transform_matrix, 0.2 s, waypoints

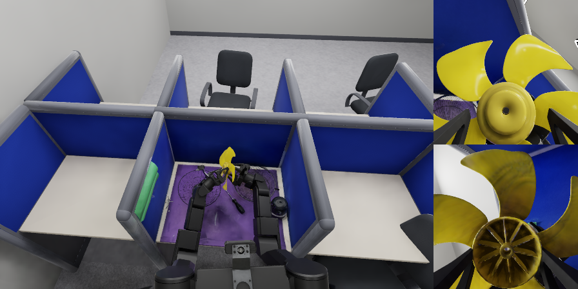R 576 -15 290, 40 89 22, -19 32 -93, 68. L 572 15 296, 67 -74 12, -49 -32 81, 86. Camera -106 77 1304, 65 -3 -76, -4 -100 0
right matrix: 0.895 -0.194 0.402 0.576 -0.330 0.318 0.889 -0.015 -0.300 -0.928 0.220 0.290; gripper: 0.068
left matrix: 0.560 -0.490 0.668 0.572 0.599 -0.317 -0.735 0.015 0.572 0.812 0.116 0.296; gripper: 0.086

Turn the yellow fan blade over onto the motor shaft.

right matrix: 0.895 -0.190 0.403 0.576 -0.335 0.309 0.890 -0.016 -0.294 -0.932 0.213 0.290; gripper: 0.027
left matrix: 0.563 -0.489 0.666 0.575 0.601 -0.311 -0.736 0.007 0.567 0.815 0.119 0.294; gripper: 0.084
